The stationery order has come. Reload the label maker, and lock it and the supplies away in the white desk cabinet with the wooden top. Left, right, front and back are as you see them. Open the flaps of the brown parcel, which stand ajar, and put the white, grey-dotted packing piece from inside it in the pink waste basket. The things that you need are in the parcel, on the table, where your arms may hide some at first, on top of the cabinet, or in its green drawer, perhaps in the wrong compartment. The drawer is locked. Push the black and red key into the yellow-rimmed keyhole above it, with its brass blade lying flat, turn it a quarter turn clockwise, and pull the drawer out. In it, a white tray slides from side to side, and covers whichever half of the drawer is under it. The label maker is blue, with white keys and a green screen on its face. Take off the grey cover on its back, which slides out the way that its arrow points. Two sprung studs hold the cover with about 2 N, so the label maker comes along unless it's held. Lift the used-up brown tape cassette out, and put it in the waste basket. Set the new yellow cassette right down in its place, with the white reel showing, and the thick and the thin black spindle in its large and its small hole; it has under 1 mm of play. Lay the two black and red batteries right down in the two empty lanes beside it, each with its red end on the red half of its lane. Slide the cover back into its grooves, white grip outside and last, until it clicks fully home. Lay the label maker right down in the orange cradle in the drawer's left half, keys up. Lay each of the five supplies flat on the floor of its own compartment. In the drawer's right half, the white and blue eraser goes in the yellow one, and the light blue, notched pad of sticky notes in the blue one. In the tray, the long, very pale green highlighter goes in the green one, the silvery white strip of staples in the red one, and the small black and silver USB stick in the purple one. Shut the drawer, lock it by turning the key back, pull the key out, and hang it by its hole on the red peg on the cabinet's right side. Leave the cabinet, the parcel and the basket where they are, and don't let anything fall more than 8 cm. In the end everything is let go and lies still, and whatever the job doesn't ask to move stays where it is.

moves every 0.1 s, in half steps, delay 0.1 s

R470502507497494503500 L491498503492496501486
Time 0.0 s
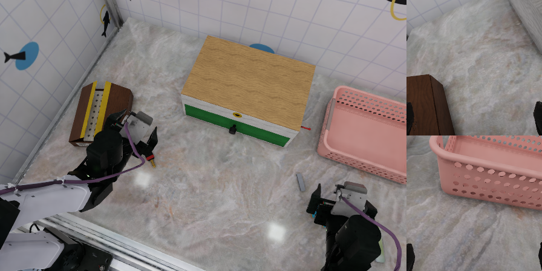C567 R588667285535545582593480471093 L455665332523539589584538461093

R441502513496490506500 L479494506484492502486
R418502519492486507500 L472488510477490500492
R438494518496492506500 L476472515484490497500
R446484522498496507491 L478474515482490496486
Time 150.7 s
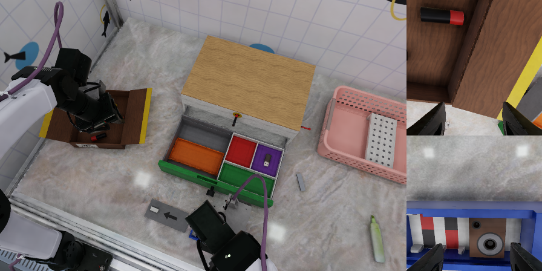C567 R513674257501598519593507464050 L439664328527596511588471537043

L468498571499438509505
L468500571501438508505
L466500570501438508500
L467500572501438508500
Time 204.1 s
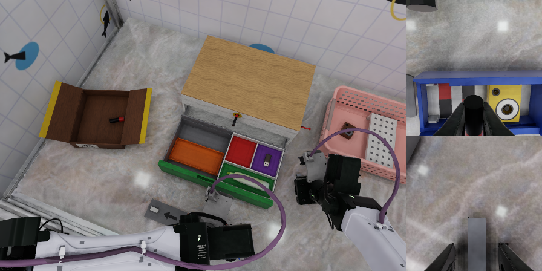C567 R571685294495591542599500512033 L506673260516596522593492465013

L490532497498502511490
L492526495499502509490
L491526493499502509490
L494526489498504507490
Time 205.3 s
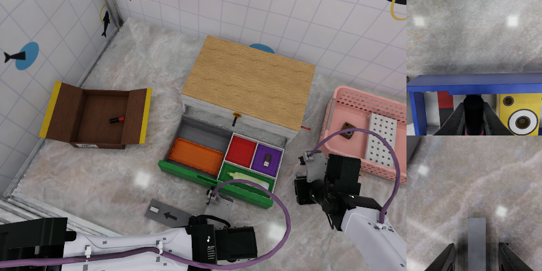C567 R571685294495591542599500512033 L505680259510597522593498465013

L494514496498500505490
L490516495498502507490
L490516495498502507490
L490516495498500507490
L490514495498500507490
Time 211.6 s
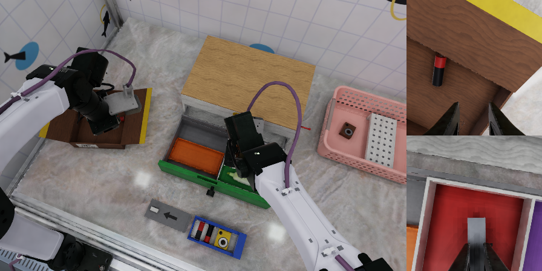C567 R528671312506591541599501483011 L437664329508599513543509410022

R496500508 L496516565509528497506
R496502508 L498518565509524497500
R496502508 L497518561509522497500
R498502507 L498516554509518495500
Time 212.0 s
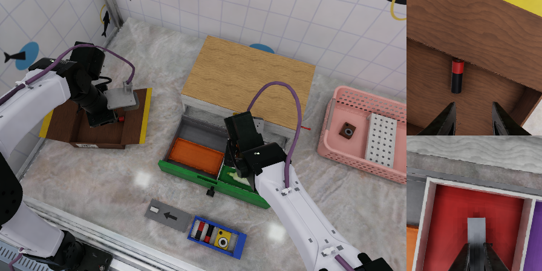C567 R528671312506591541598501482011 L434668335508599513532509406028

R498504505 L500512551509516495500
R501504502499500498490 L501510549511514494500
R500504500 L503510548509514495500
L502510546509512495500
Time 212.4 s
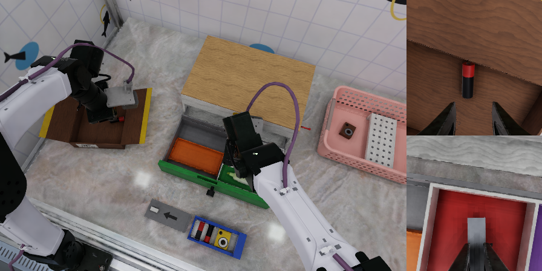C567 R527672312507591542598501481011 L433669338509599513527510404028

L502512546509512495500
R500496500 L502508540507510495500
R500496500 L504506535506508494500
R500496500 L505502532506506494500
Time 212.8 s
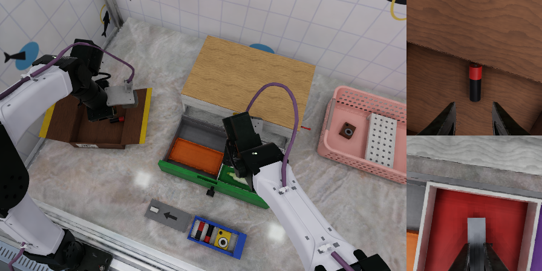C567 R527672313507591542598501481011 L433670341509599514524511403028

L505502530506504494500
L504504528506504494500
R502502495 L504504528506504494500
R502502495 L504504524505504496500
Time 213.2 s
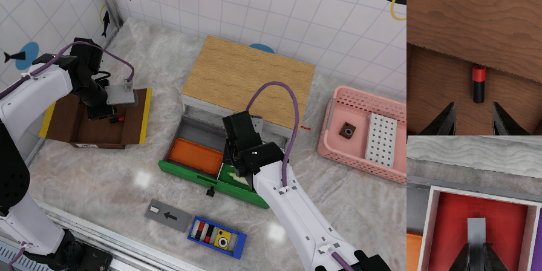C567 R527671313507590542598501481011 L433671342511598515523512403028

R501502496 L504502516
L505500509
L503498503
hold
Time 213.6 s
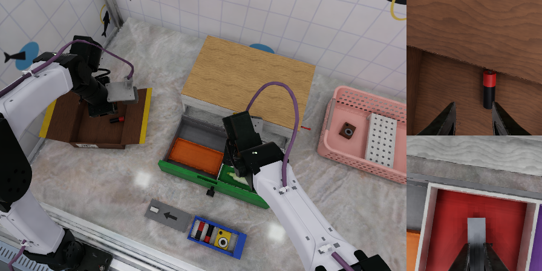C567 R527671313507591541598501481011 L433671344512598516522513403028

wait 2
R500500500500500500514 L499524496494498500500
R500500500500500500510 L498548494485498501500
R500500500500500500508 L496564489482498502500
L496568484480498503500
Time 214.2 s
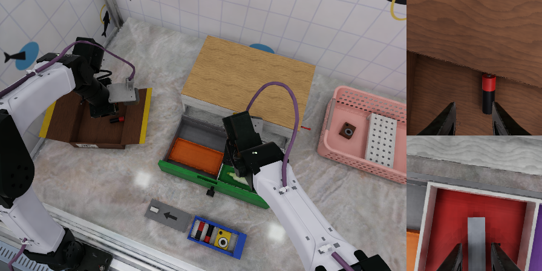C567 R527671312507591541598501481021 L433676344512599511522508403028

R499482503505500502500 L496554482484498502500
R499464504510500503500 L496546484485498501500
R499464504510500503500 L495530487490498502500
R498450505512500504500 L497516491494498500500
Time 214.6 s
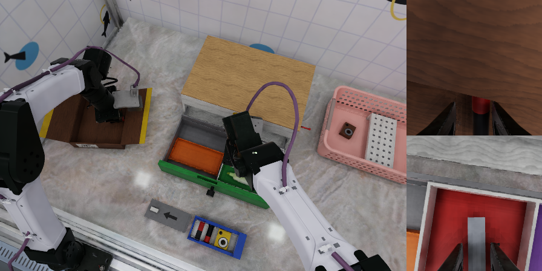C567 R527671312507591541598501481021 L433684342511599504522501402028

R498440505515500505500 L497504492
R498430507517500505500 L497502492
R498424507517500506500 L497502492
R498424507517500506500 L495502493
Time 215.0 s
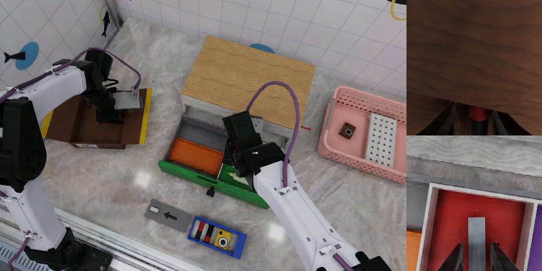C567 R527670313507590543598501481021 L433685342511599503522501402028

R498426505517500506500 L495502493
R498430505517500505500 L497502492
R499430504517500505500 L497502492
R499430504517500505500 L499502492
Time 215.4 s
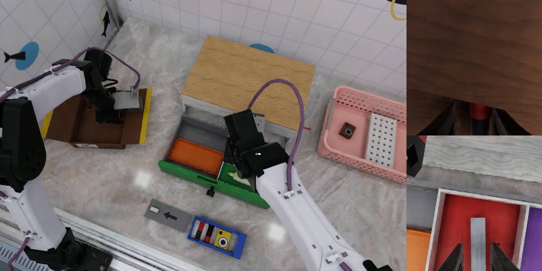C567 R527667313506589545598503481021 L433685343511599503522501402028

R499436504515500505500 L499502492
R499442504515500505500 L499502492
R499446504512500504500 L499502492
R499448503512500504500 L499502492
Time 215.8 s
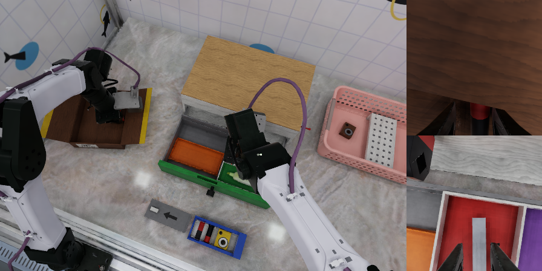C567 R527665313506589546598503482021 L433685342511599503522501402028

R499448504512500504500 L500500494
R499448504512500504500
R499454503512500504500
R501468502508500504500
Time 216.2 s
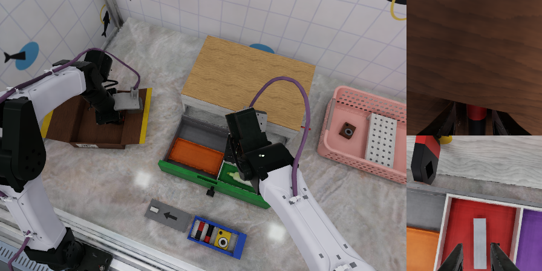C567 R527661313505587549598505482021 L433685342511599503522500402028

R501488502
R501506502
R501512502
R501512502
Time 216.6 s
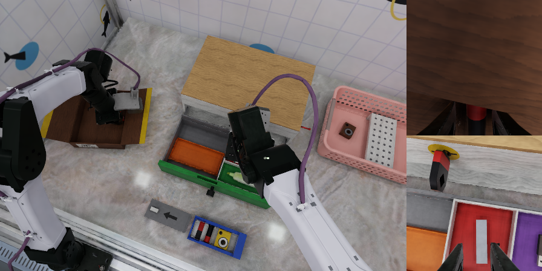C567 R527657313504586551598507482021 L433685342511599502522500403028

R500512500
R500512500
R500510500
R500510500
R500510500
R500510500
R500510500
R498510501
R498510501
R498510501
R500510500
R498510501
R498508501
R499506498
hold
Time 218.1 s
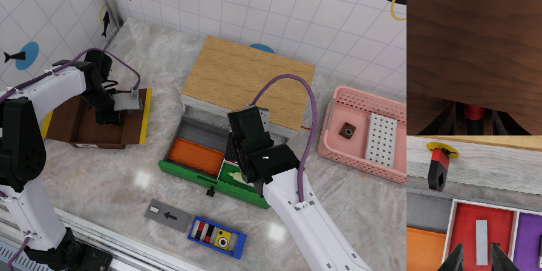C567 R527658314504586551598506482021 L433685341511599502522500403028

hold
hold
R505496468495490498505 L501500502500500500478
R514492440490478497505 L501500502500500500478
